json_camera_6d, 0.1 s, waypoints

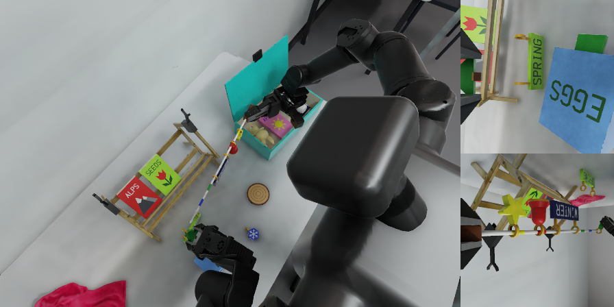R 71 -140 945, -88 43 -21, 0 -44 -90, 18. L -111 258 783, -57 7 82, -44 81 -38, 39. Camera 989, 0 -44 -90
{"right": {"position": [0.071, -0.140, 0.945], "rotation": [0.480, 0.790, -0.382, 0.001, -0.436, -0.900], "gripper": 0.018}, "left": {"position": [-0.111, 0.258, 0.783], "rotation": [0.693, 0.576, 0.433, -0.439, 0.814, -0.380], "gripper": 0.039}}

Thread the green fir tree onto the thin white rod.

{"right": {"position": [0.071, -0.140, 0.944], "rotation": [0.482, 0.787, -0.385, -0.003, -0.438, -0.899], "gripper": 0.000}, "left": {"position": [-0.105, 0.252, 0.789], "rotation": [0.689, 0.577, 0.438, -0.438, 0.814, -0.383], "gripper": 0.029}}
